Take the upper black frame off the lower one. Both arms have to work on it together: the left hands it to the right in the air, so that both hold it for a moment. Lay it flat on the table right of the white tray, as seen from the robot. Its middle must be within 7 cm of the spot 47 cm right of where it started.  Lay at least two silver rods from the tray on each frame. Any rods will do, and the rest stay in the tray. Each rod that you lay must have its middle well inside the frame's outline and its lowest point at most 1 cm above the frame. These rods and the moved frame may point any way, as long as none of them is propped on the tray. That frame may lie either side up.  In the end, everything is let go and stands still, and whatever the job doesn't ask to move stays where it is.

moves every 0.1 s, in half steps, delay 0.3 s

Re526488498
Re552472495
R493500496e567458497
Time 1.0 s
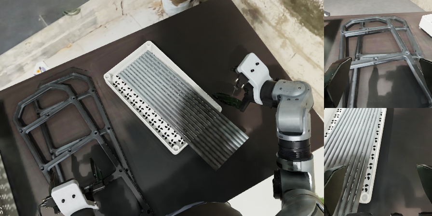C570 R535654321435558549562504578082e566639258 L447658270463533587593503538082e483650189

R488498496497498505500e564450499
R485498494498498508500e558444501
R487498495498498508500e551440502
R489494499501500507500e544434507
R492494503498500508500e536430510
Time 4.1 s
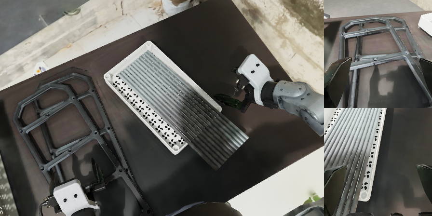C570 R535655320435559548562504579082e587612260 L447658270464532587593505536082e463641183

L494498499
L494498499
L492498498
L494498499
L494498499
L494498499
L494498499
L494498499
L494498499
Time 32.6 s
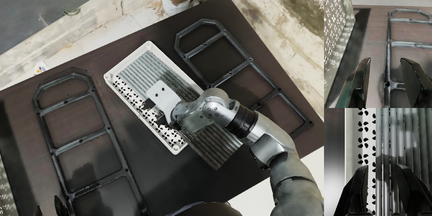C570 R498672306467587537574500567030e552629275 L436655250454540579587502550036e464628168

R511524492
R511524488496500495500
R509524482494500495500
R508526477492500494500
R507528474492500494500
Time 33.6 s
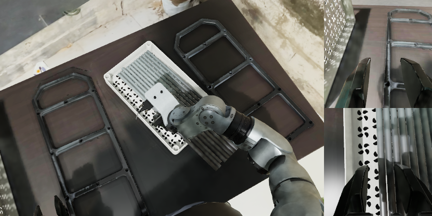C570 R495675305466584541576499565030e551632274 L436655250454540579587502550036e464628168

R505506498
R507506499
R507506499
R507506499
R507506499
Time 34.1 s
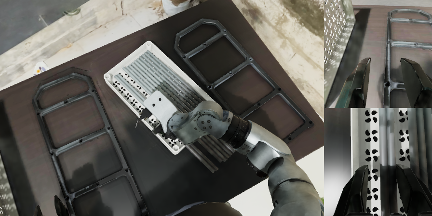C570 R496678302467587537575500567030e551633273 L436655250454540579587502550036e464628168

R507506499
R506504501
R504504500
R504502502
R504502502
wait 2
R502500501501500498470
R502500501501500498470
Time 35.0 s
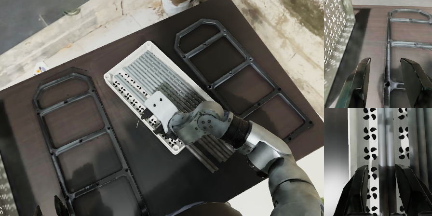C570 R496678302467587537575500566030e551633272 L436655250454540579587502550036e464628168

R502500501501500498484
R500500500501500498485
R500500500500500500485
hold
hold
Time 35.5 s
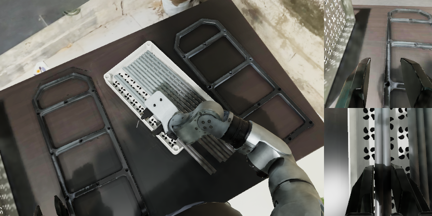C570 R497678302468587537575500566017e552633272 L436655250454540579587502550036e464628168

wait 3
R501480498505500503490
R502460496508500506490
R487434486511498513490
R469420477514496516490
R447446463510492512490
R433476456503490508490
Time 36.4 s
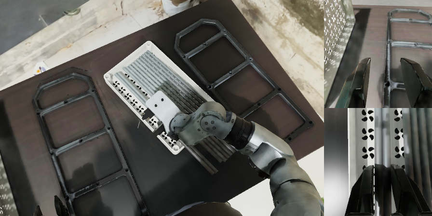C570 R497675302467585540575498566017e552633272 L436655250454540579587502550036e464628168

R424496456499490502490
R451502472
R453504473500494500490
R448506471502494501490
R426504459502490501490
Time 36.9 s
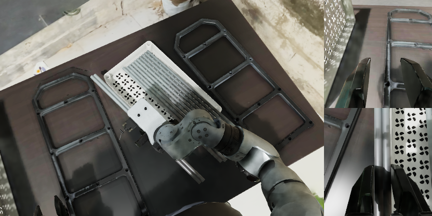C570 R485667294459581542571500571017e545635271 L436655250454540579587502550036e464628168

R450502474503494499490
R452504475501494498490
R444504469500492500490
R426504457500490500490
R451504472502494501490
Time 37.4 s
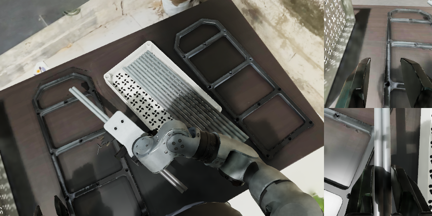C570 R474668288458581540567499574017e535635269 L436655250454540579587502550036e464628168

R454512476503494499490
R445516471502492501490
R434520463502490501490
R455514474502494501490
R475524487
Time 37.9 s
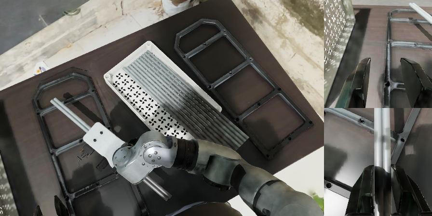C570 R462670281456581537563499577017e527633267 L436655250454540579587502550036e464628168

R486530493
R486532493
R486528493
R490524493
R492518494
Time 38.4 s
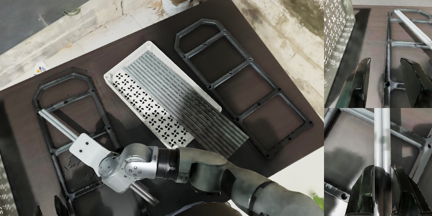C570 R455676278455581536561499579017e520631264 L436655250454540579587502550036e464628168

R492516494
R495516493
R495514493
R493514492
R493508492
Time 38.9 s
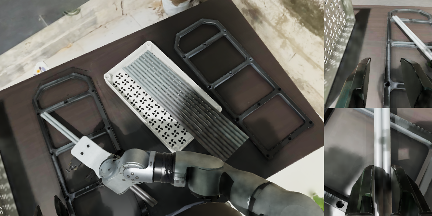C570 R455681278455581537561498579017e519631262 L436655250454540579587502550036e464628168

R493504492
R493498492
R495498493502496501514
R493496492502496501515
R493496492502496501511
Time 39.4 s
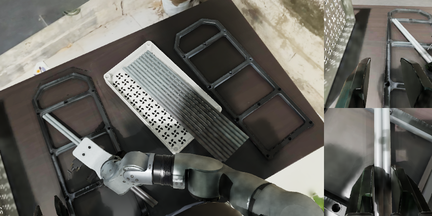C570 R455684278455581537562498579017e519631261 L436655250454540579587502550036e464628168

R495496493
R493496492
R493496492
R495496493
R494496495
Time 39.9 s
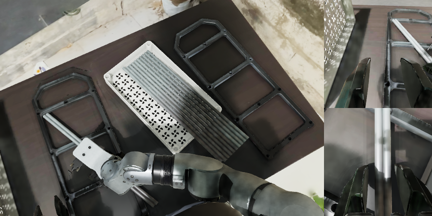C570 R455684278455581537561498579030e519631261 L436655250454540579587502550036e464628168

R493496492
R495498493
R495496493
R495496493
R495496493
R495498493
R495498493
R494498495
R496498495
R496498495
R496496495
R496496495
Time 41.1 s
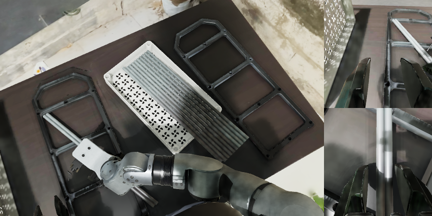C570 R455684277455581537561498579030e519631261 L436655250454540579587502550036e464628168

R494476495
R496458495
R504428502
R512406506496500503500
R535424520496504500500
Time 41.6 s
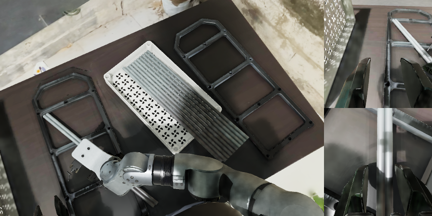C570 R455682277455581537560497580030e519631262 L436655250454540579587502550036e464628168

R549452528494504499500
R560474536494506499500
R562482537494506499500
R560484536495506502500
R561488539496506500500
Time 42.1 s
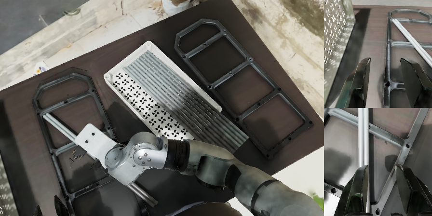C570 R462669283457582538563497577030e525631267 L436655250454540579587502550036e464628168

R560488536495506502500
R559488538493506501500
R559488538493506501500
R562490541494506499500
R563492539494506499500
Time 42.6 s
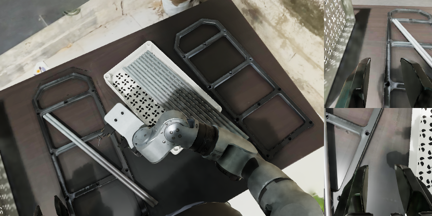C570 R479667294462584539569497573030e537632272 L436655250454540579587502550036e464628168

R561490539495508502500
R537492524495504502500
R532494521496504503500
R532498521495504502500
R539498529497506501500
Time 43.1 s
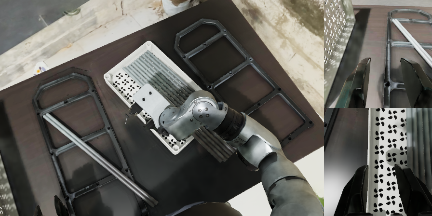C570 R492666303467586539572497569030e546630275 L436655250454540579587502550036e464628168

R530500525
R527502521498504499500
R519500516
R511504510
R508510506
